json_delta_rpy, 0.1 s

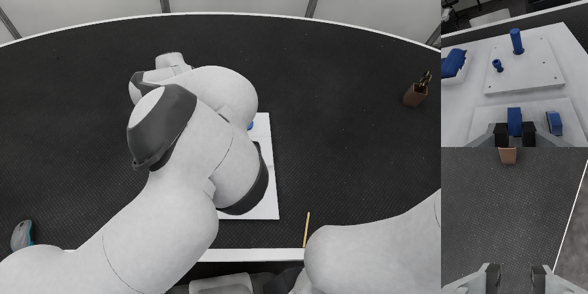R 332 -679 243, 0 -1 -100, -50 -87 1, 26. L 451 50 42, -63 -6 -78, 14 97 -19, 11. Camera -11 13 809, 51 -8 -86, -14 -99 0

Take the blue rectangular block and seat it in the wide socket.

{"left": {"grip": 0.00}}
